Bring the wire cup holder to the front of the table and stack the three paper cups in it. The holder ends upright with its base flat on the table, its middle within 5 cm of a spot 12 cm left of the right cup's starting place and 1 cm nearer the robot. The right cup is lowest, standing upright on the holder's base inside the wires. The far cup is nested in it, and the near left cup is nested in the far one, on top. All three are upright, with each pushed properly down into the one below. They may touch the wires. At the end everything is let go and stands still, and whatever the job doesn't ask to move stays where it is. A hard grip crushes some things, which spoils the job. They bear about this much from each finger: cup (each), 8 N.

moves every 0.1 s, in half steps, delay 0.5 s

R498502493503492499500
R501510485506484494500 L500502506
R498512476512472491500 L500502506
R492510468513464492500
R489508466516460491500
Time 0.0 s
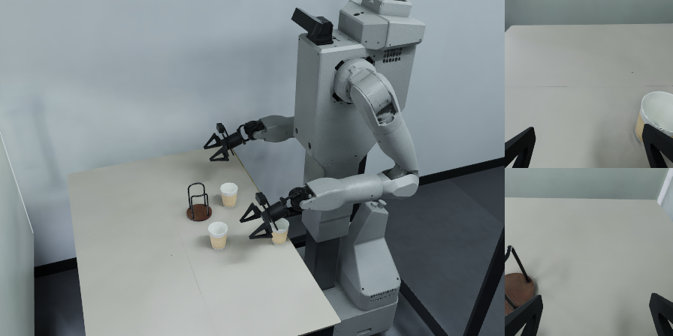C534 R459780701411534470467497594089e610773750 L499784583412536467466501594089e647773643

R490512469519460490500
R489510466518460491500
R489510466518460491500
R487512470518460491500
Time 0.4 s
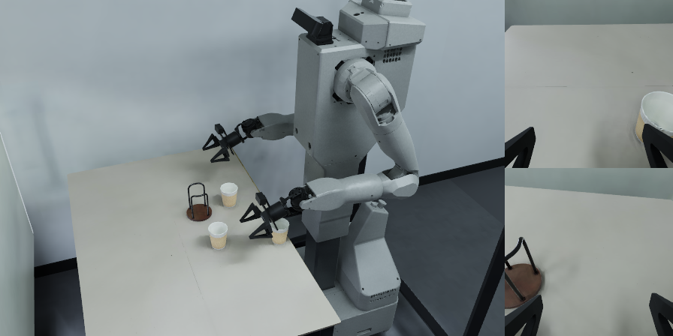C534 R458780696420540456448492585089e600773761 L499784583412536467466501594089e647773643

R487510472518462491500
R486510474518462491500
R487508472518460491500
R484508473518462491500
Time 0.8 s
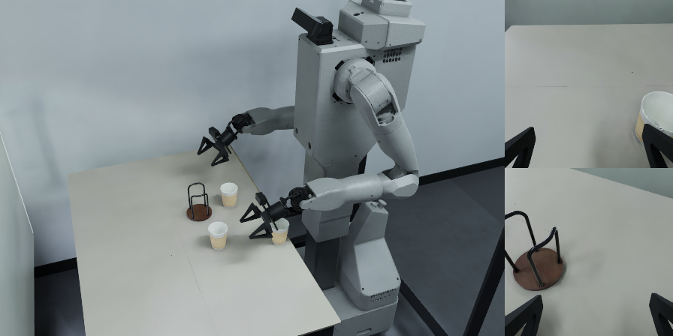C534 R456782688438551440426487566089e581772775 L499784583412536467466501594089e647773643

R479506476518462491500
R479504476518462491500
R480506472518460491500e380454511
R481506470518458491500e377454499
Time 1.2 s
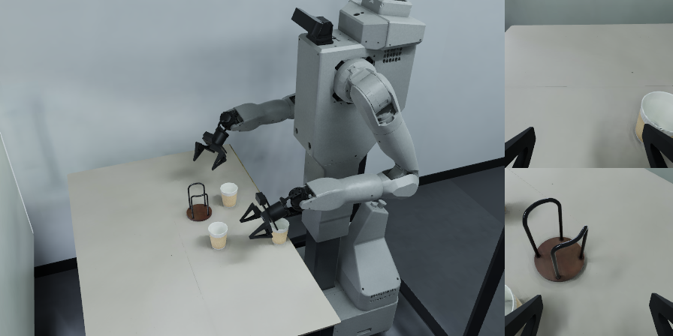C534 R456783681458561432411486543089e563768784 L499784583412536467466501594089e647773643

R479506469520454490500e373452487
R475506468522452491500e371454474
R475506464523448489500e370454459
R476504466523450489500e379456453
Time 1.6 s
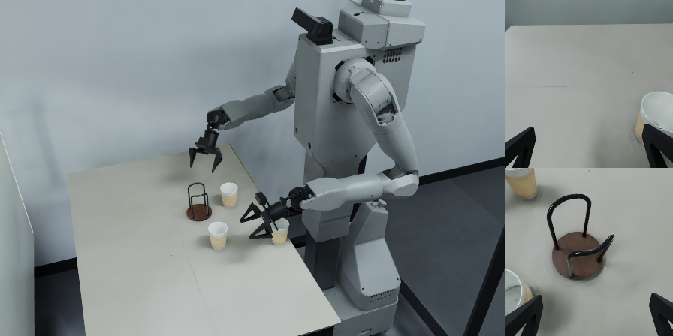C534 R454784675479570431402490519089e542761788 L499784583412536467466501594089e647773643

R478504467521452488500e385460447
R475502468518462491500e406468448
R475502468513472494500e427478449
R479500476508484496500e454488463
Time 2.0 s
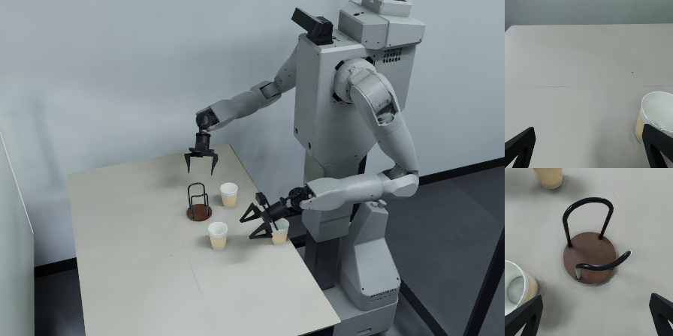C534 R453785670497576435400494497089e526756786 L499784583412536468466501594089e647773643

R489496483503494499500
R499500496
R508512503
R509514503
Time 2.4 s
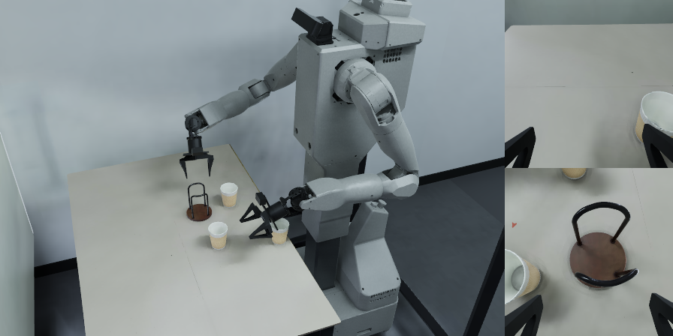C534 R450787667513581443403500476089e514752781 L499784583412536468466501594089e647773643

R508512503
R508512503
R508508501
R504504501
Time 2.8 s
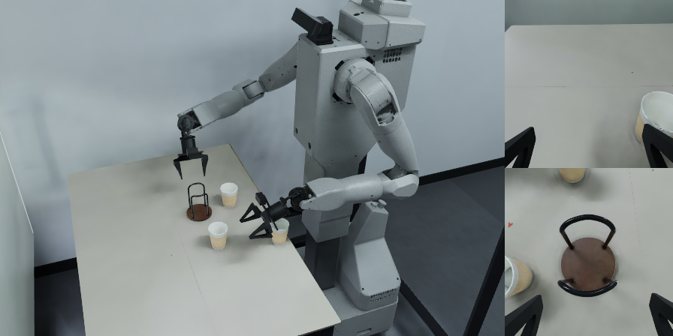C534 R447784663514581444403499474089e509750777 L499784583412536468466501594089e647773643

hold
hold
hold
R504524495
R507546492
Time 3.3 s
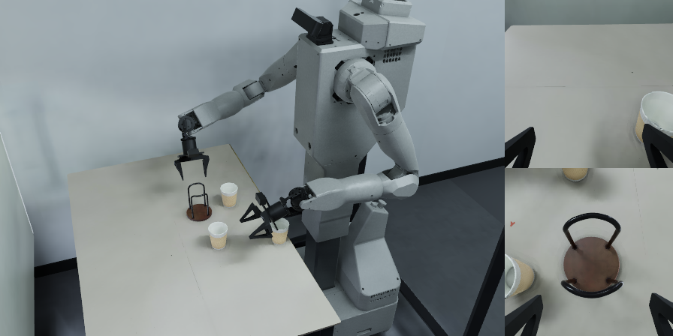C534 R448785663515582444404500473089e509751777 L499784583412536468466501594089e647773643

R510564484500502500500
R513568475
R511546474
R505526480
R497508490499502502471
R495500496499502502471
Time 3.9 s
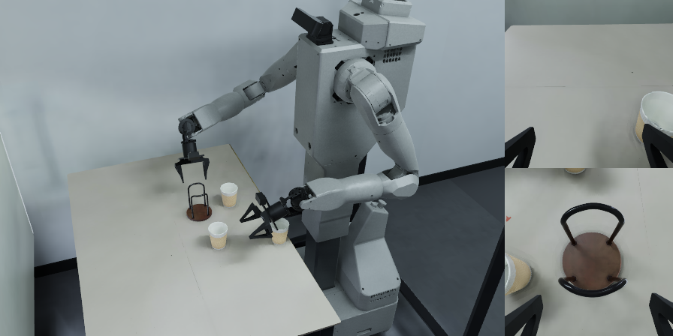C534 R449792664514582445403500474089e511752776 L499784583412536468466501594089e647773643

R498498499500500500484
R496496499498500499491
R496496499498502499491
R496498499500502500491
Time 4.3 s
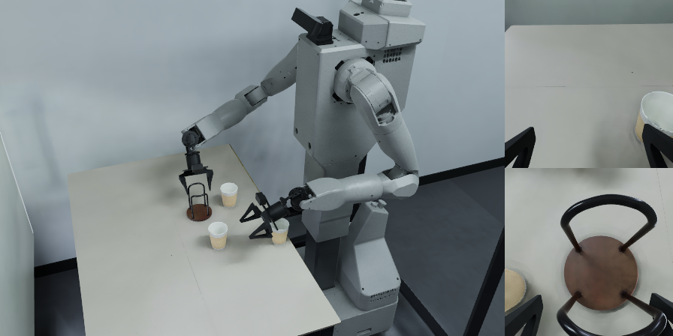C534 R452801659516582445404501473076e513756773 L499784583412536468466501594089e647773643

R496498499
R499496497
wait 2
R507480486
R516462472
R548456453499496502490
R579454439497492501490
R615470432496490501490
R638490434496490499490
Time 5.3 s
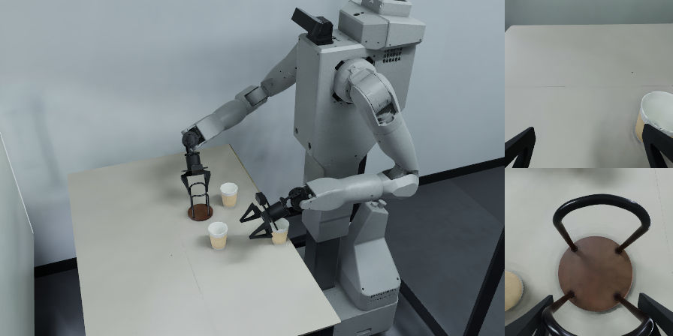C534 R452801660515582445403501474070e513756772 L499784583412536468466501594089e647773643

R634508451498490499490
R626522468499492497490
R589530493
R563534514
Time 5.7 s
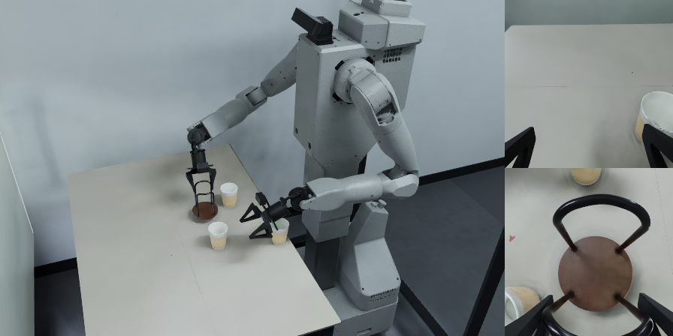C534 R463792651515583446404499472070e514757772 L499784583412536468466501594089e647773643

R538532520
R521520518
R507508509
R502506505e509506499
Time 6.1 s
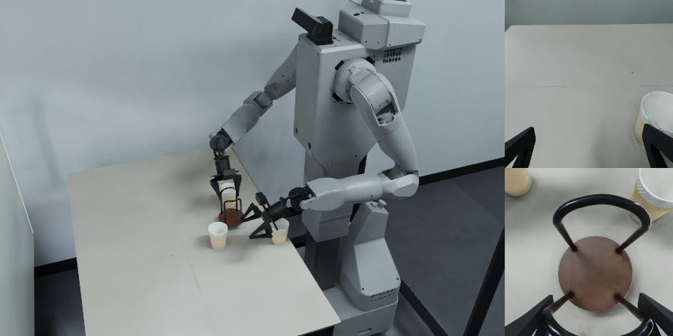C534 R488797644519582446405501468070e521762772 L499784583412536468466501594089e647773643

Re508506496
hold
R504502499
R504502499
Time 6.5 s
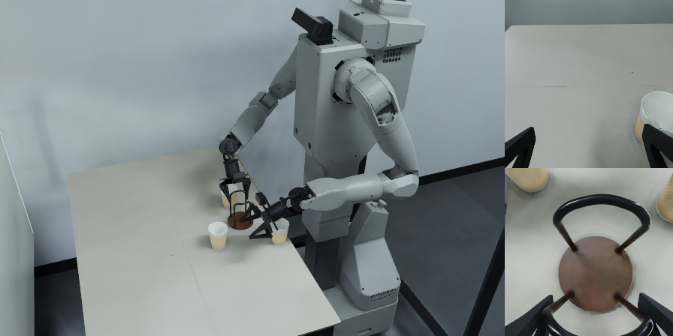C534 R492801646519582446405500468070e527763774 L499784583412536468466501594089e647773643

hold
R500500500500498500521
R500500500500498500521
R495478515500500500515
